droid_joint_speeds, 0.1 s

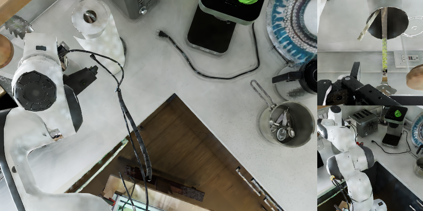R joints 51 13 -5 -96 14 141 -25, 511 564 267, 27 49 -83, -88 48 -1, 87. Camera 444 176 953, 8 3 -100, 35 -94 0

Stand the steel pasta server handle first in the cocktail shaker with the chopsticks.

done
